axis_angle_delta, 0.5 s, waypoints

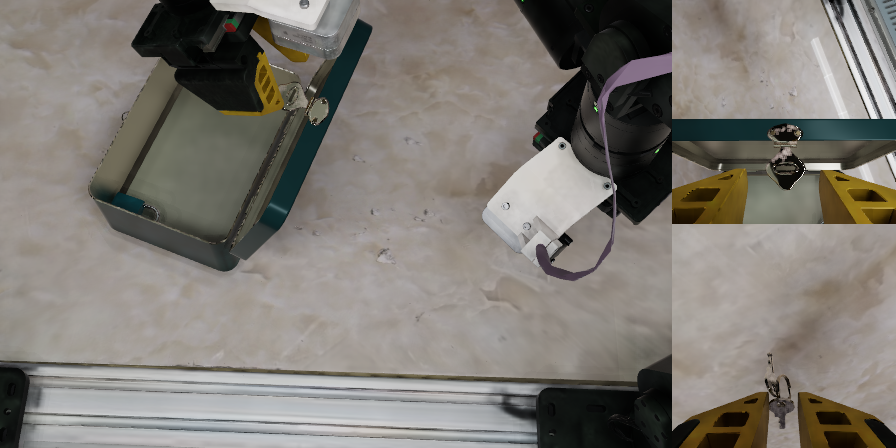R 184 -240 103, 14 -15 -98, 71 70 -1, 12. L 200 0 211, -20 -48 -85, -94 34 2, 34. Camera -104 -49 709, 37 1 -93, 4 -100 0

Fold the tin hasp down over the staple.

right rotation: 0.16 0.09 0.98 0.1; gripper: 0.0
left position: -0.1 -0.1 -1.2; rotation: 0.02 -0.69 0.72 0.7; gripper: 3.0
